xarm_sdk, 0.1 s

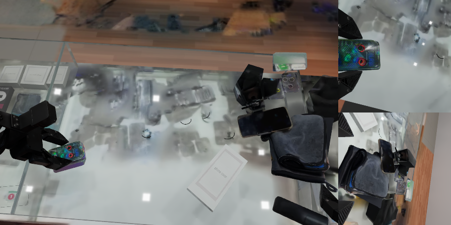R 372 -344 177, 79 18 -58, 25 -97 3, 103. L 441 342 51, 16 -38 -91, -93 -38 0, 58. Camera 164 27 804, 49 3 -87, 7 -100 0
right.set_servo_cartesian([372.2, -344.5, 177.4, 176.7, -54.6, 17.1])
right.set_gripper_position(850)
left.set_servo_cartesian([441.0, 341.7, 50.7, -180.0, -24.2, -67.7])
left.set_gripper_position(477)

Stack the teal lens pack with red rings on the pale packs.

left.set_servo_cartesian([440.9, 341.4, 50.5, -180.1, -24.1, -67.7])
left.set_gripper_position(201)
